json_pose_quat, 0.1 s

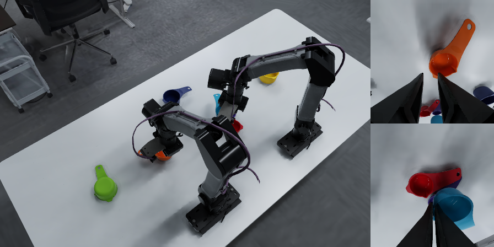R 227 -57 79, -2 0 -100, 89 46 -1, 3. L 246 237 77, 3 -1 -100, 100 -7 3, 26. Camera -193 520 1059, 42 -35 -84, -62 -78 1
{"right": {"position": [0.227, -0.057, 0.079], "rotation": [0.007, -0.521, -0.854, 0.004], "gripper": 0.003}, "left": {"position": [0.246, 0.237, 0.077], "rotation": [0.015, 0.732, 0.681, 0.007], "gripper": 0.026}}

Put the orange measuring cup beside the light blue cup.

{"right": {"position": [0.193, -0.033, 0.083], "rotation": [0.011, -0.448, -0.894, -0.001], "gripper": 0.000}, "left": {"rotation": [0.014, 0.732, 0.681, 0.007]}}
